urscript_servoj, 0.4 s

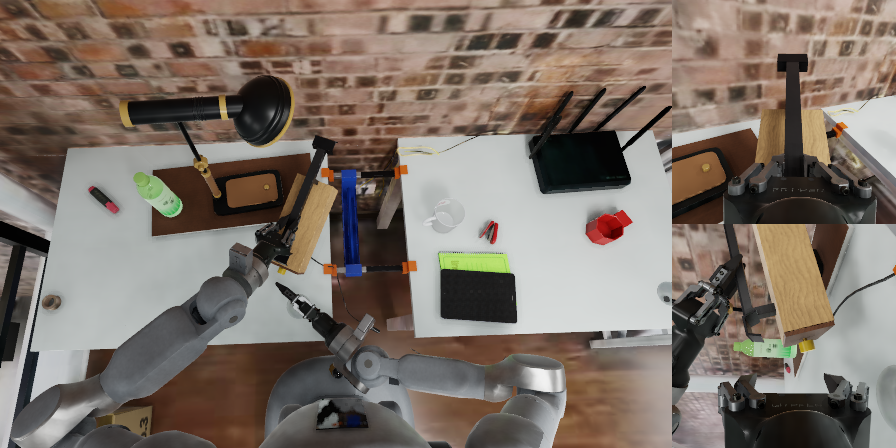R joints -48 55 -57 107 116 32 -9, 344 135 103, 68 72 -12, -4 -13 -99, 81. L joints 53 -31 11 -124 -71 23 -26, 504 95 180, 76 -45 -48, -45 -88 12, 22. Camera 168 5 1148, 31 -1 -95, -4 -100 0
servoj([-0.8336, 0.9653, -0.9990, 1.8653, 2.0254, 0.5609, -0.1590]) # right
rq_move(51) # right
servoj([0.9332, -0.5360, 0.1841, -2.1593, -1.2444, 0.4036, -0.4612]) # left
rq_move(200) # left

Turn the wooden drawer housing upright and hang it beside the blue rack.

rq_move(52) # right
servoj([0.6950, -0.6180, 0.4080, -2.1638, -1.2257, 0.4280, -0.5330]) # left
rq_move(255) # left
